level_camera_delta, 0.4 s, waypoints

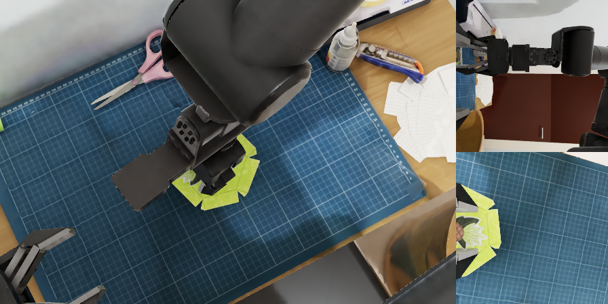R -43 717 134, -18 97 -13, -64 -2 77, 42. L -164 605 8, 86 0 51, 51 0 -86, 68. Camera 836, 0 98 22, 100 0 0

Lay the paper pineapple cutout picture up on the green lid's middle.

R498507502507500489493 L500500500500500500499
